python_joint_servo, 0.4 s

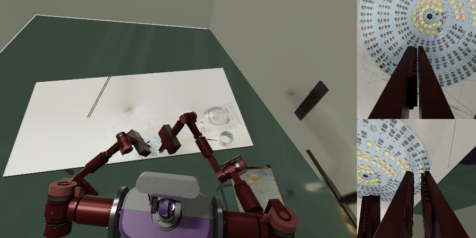R joints 151 -101 -126 -52 58 103 103, 430 102 27, -27 42 -87, -84 -55 -1, 6. L joints 59 73 -46 -110 -35 93 -5, 450 189 18, 28 -33 -90, -77 -64 0, 0. Camera -92 -26 1171, 56 3 -83, 10 -99 3
right.servo_j([2.636, -1.770, -2.199, -0.911, 1.015, 1.805, 1.791])
right.gripper.move(0.006)
left.servo_j([1.022, 1.279, -0.803, -1.927, -0.618, 1.623, -0.083])
left.gripper.move(0.000)

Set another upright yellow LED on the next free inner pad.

right.servo_j([2.576, -1.738, -2.156, -1.064, 0.956, 1.783, 2.033])
right.gripper.move(0.005)
